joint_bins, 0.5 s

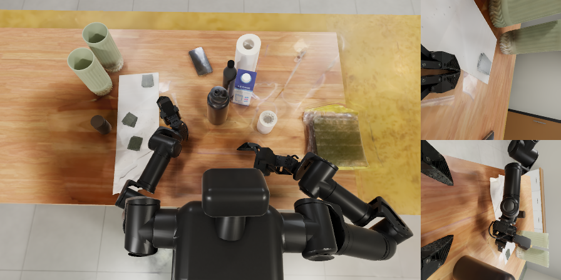R joints 13 -61 15 -149 -34 36 26, 263 -28 133, 20 83 -52, 97 -24 -1, 94. L joints -14 22 -25 -90 43 13 54, 594 300 10, 80 43 -42, 48 -88 0, 0. Camera 6 41 1210, 30 1 -95, 2 -100 -1

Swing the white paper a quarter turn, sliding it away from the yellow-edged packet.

128 128 128 128 128 128 128 255 128 129 129 129 129 128 126 0
